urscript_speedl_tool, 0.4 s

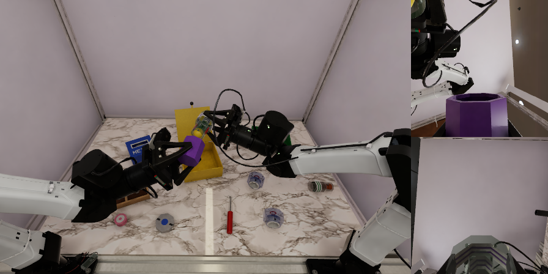R 10 325 458, -91 -19 37, -15 98 13, 50. L -24 294 293, 90 -40 19, -38 -92 -12, 46. Camera 643, 1 65 76, 100 -2 0

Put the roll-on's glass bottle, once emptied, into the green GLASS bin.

speedl(in_tool([0.002, -0.001, 0.000, 0.01, 0.00, 0.00]), a=5) # right
rq_move(234) # right
speedl(in_tool([0.000, 0.002, 0.001, 0.00, 0.01, 0.00]), a=5) # left
rq_move(255) # left
